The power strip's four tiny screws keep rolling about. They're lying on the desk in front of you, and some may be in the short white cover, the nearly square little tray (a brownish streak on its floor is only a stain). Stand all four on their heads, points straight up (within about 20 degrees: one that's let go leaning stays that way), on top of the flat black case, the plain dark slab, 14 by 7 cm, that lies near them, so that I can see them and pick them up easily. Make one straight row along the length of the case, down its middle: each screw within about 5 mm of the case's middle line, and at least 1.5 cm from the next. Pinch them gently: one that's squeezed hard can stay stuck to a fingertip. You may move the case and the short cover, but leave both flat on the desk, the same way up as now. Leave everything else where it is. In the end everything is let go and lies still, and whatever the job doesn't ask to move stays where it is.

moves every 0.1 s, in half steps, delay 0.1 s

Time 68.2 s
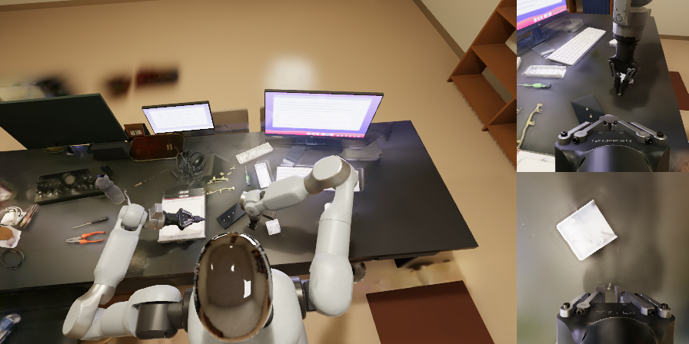C557 R489818371496600505464503407015e563684363 L438783370579557522526501403000e361744265

R505494491518516532500e567490478
R506496489525520542500e594508468
R517498479524520545500
R514502473521520549500
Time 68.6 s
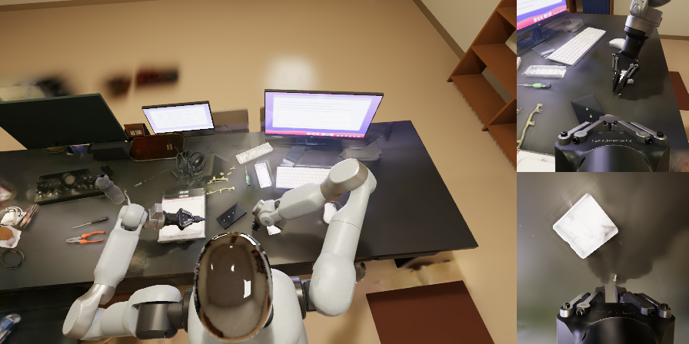C557 R488816374472593524452508413015e577686358 L438783370579557522526501403000e361744265

R514508475516518546500
R514512475513516540500
R509512484509512529500
R509514484503508518500
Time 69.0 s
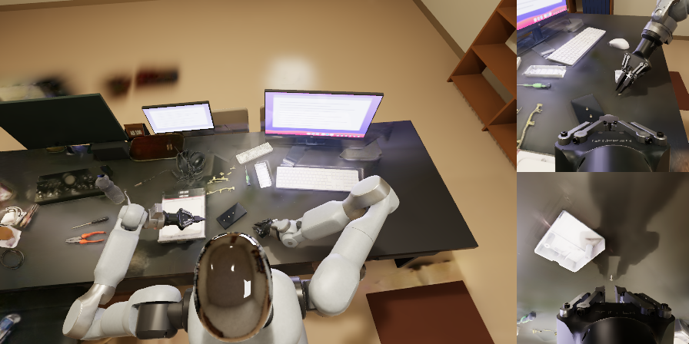C557 R489815372449576540441504419015e593696350 L438783370579557522526501403000e361744265

R505506495501504508500
R508506499
R504502499
R504502499
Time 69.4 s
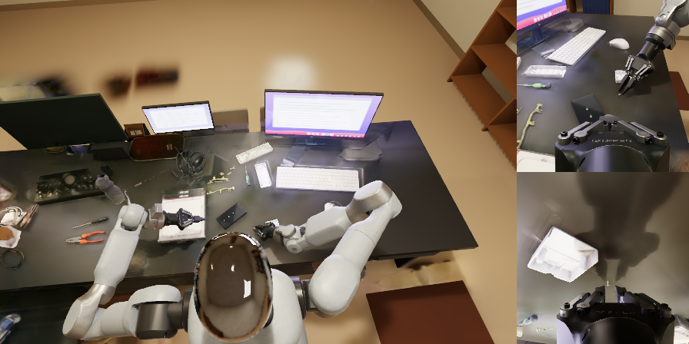C557 R490816370445571543438500421015e596701347 L438783370579557522526501403000e361744265

hold
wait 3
R498506502500498500500
R497508505500494500500
R497508507
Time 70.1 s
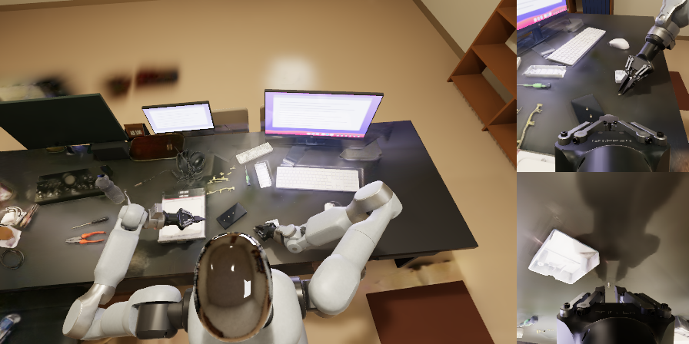C557 R490817370444572542439500421015e596701347 L438783370579557522526501403000e361744265

R497506507502496500500
R496506503
R498508500
R498506498
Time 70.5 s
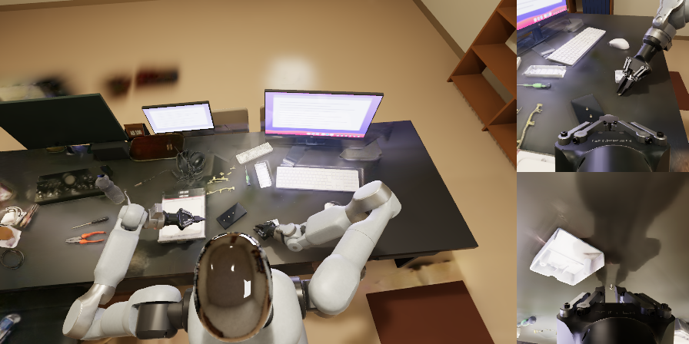C557 R490818372444571542441500420015e596701347 L438783370579557522526501403000e361744265

R499504496
R499504496
R499504496
R499504496
R502504498
R502504498
R501504496
R499502496498500498495
R497500496498500498495
R497500496500498500495
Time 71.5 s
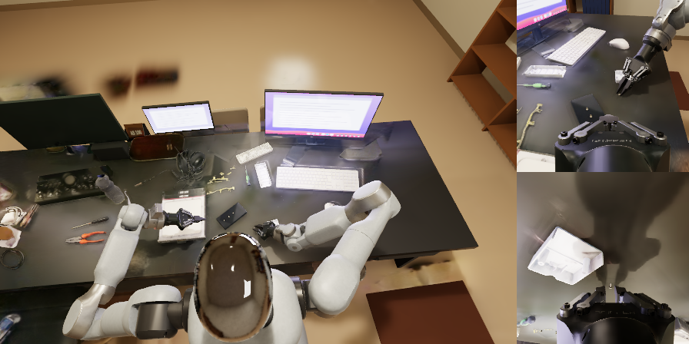C557 R489818371443571542441500419012e596701348 L438783370579557522526501403000e361744265

R500500498500500500495
R500502498500500500495
hold
hold
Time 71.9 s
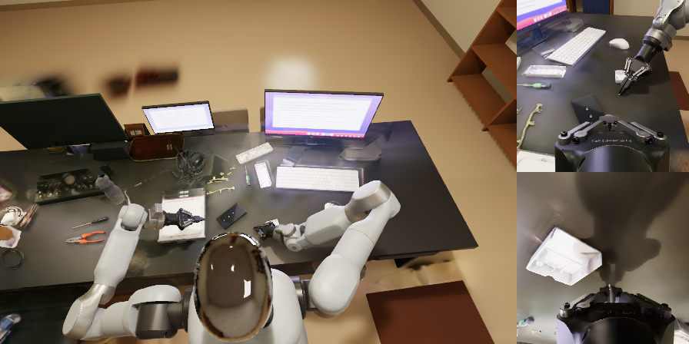C557 R489818371443571541441500419003e596701348 L438783370579557522526501403000e361744265

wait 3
R498486500489508508496
R498472502480518514500
R494458513471528523500
R485450517463536531509
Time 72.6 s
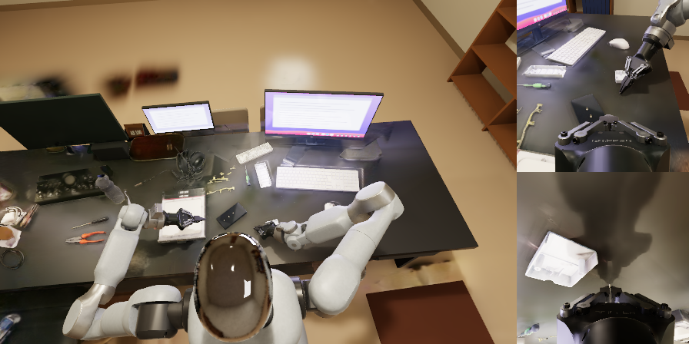C557 R489816371442572538434487426003e598701345 L438783370579557522526501403000e361744265

R484454525458538529500
R480460524458538529500
R481470530458538527500e522522476
R483476529456538528500e519526479
